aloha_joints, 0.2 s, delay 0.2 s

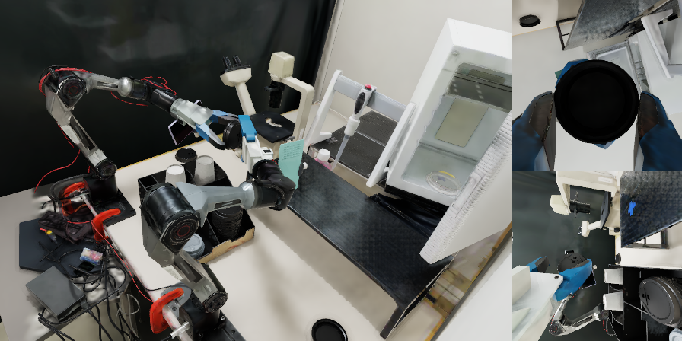R joints -8 66 -44 88 65 119, 300 -45 317, 53 83 -17, -5 -17 -98, 95. L joints 4 72 -44 -87 65 87, 289 3 310, 34 -92 -17, 91 28 30, 92. Camera -299 -654 847, 59 54 -60, 74 -67 12
[0.063, 1.265, -0.760, -1.527, 1.142, 1.520, 0.66, -0.132, 1.147, -0.761, 1.544, 1.131, 2.080, 0.69]

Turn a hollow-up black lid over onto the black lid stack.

[0.055, 1.252, -0.745, -1.555, 1.146, 1.520, 0.62, -0.131, 1.148, -0.765, 1.545, 1.131, 2.082, 0.69]
